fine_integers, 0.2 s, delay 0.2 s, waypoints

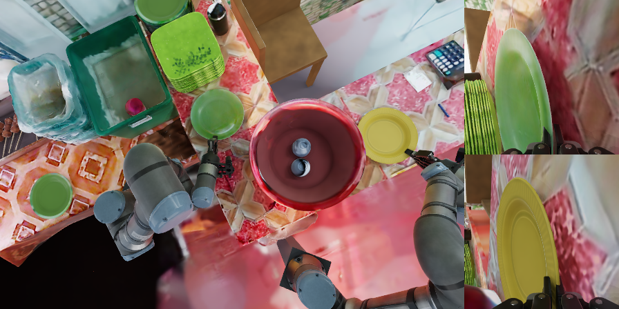R 596 -613 225, 32 79 -53, -21 -49 -85, 7. L 392 148 223, 81 24 -53, -51 -15 -85, 7. Camera 219 -114 1382, 11 14 -98, 35 -93 -10
59597,-61293,22459,-20957,4145,-2200,703,39216,14804,22344,-17855,13351,-7419,697

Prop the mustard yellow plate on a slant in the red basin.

59600,-61345,29615,-20945,4141,-2189,0,39140,14771,29462,-17841,13350,-7415,10
